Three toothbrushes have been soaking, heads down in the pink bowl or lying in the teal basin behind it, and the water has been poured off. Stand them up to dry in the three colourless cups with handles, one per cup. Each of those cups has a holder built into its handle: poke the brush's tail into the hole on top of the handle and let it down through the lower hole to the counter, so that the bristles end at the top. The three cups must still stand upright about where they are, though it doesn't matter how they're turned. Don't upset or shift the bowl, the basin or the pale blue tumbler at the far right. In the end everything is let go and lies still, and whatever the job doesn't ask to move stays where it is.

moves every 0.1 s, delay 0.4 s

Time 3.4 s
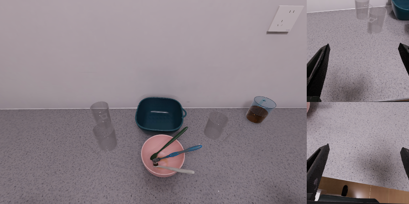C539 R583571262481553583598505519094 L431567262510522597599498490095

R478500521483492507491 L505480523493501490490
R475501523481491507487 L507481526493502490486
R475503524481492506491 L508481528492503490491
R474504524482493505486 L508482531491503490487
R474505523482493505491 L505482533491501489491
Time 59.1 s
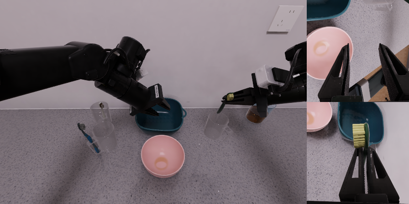C539 R556559329420548537515456589005 L509569327565572523576435489041

R516501505493505506496
R515501503491505508496
R516501503491505507496
R514504503493505506496
R511505503495504505496
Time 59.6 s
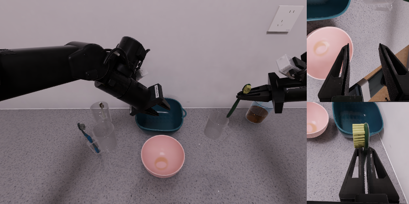C539 R566558333417541538531478592005 L509569327565572523576435489041

R509505501496503504496
R508505501495503504496
R506504501497502502496
R504505501498501501496
R503507500498501502496
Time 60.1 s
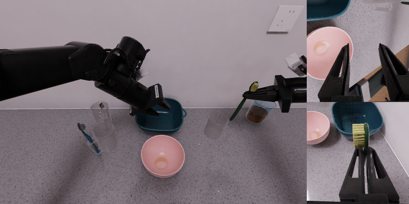C539 R571559334416537539539492592005 L509569327565572523576435489041

R503506500
R502504500
hold
hold
hold
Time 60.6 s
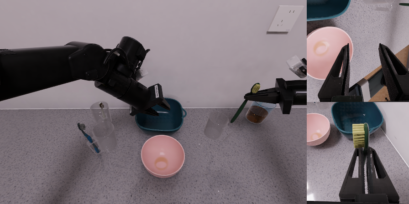C539 R573561334415535540541496591005 L509569327565572523576435489041

R501504499
R501507499499500501496
R501508499
R501508500498500501496
R501508500
R501509500
R500506499
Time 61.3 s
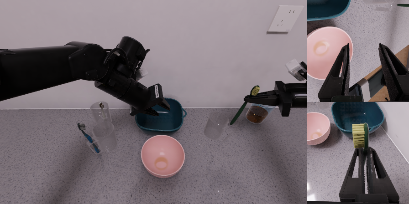C539 R573563334415535540541497591005 L509569327565572523576435489041

R500506500
R499506500499500500496
R498508500
R498508500
R499509500
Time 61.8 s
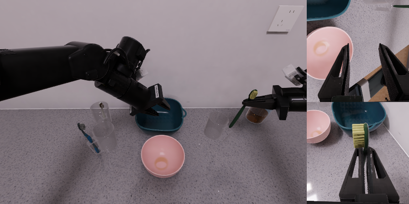C539 R573566334415535539541498591005 L509569327565572523576435489041

R499508500
R498509500
R498509501
R498508500
R498508500
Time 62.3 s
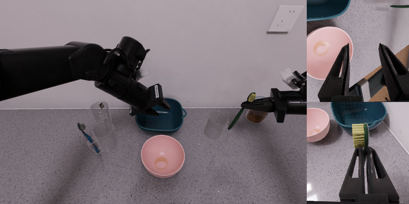C539 R574569334415535539542499591005 L509569327565572523576435489041

R498508500
R498508500
R498509500
R498509501
R498508501
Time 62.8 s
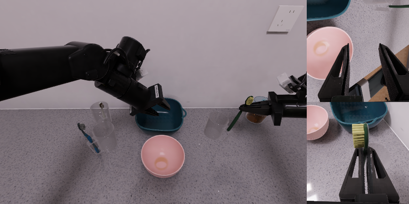C539 R573572334415535539542499591005 L509569327565572523576435489041

R498508500
R498509500
R498508500
R498508500
R498508500
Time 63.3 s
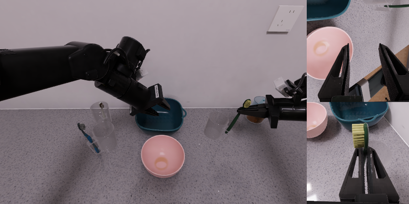C539 R573576334415535539542499591005 L509569327565572523576435489041

R498508500
R498509500
R498509500
R498508500
R498508500
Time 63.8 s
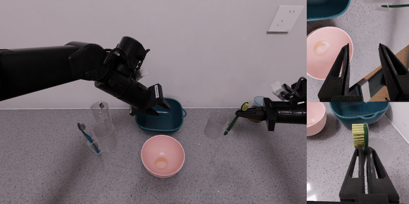C539 R573579335415535539542499591005 L509569327565572523576435489041

R498509500
R498509500
R498509500
R498508501
R498508500
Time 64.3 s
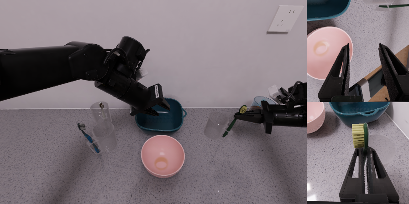C539 R573582335415535539542499591005 L509569327565572523576435489041

R498508500
R498509500
R498508500
R498509500
R498509500
